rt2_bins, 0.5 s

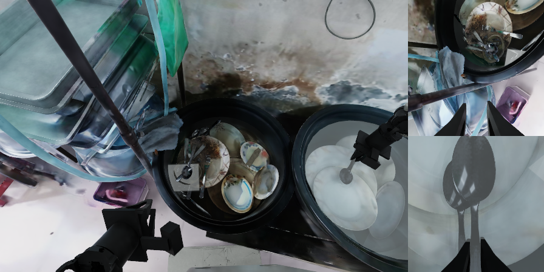R 437 -495 840, -15 14 -98, 64 77 1, 10. L 251 174 1054, 66 -25 -71, -75 -11 -66, 21. Base. Head -3 60. Camera 166 58 1511, 49 -2 -87, -3 -100 0

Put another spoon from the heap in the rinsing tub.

0 127 125 119 128 127 128 171 128 128 128 128 128 128 193 128 128 128 128 128
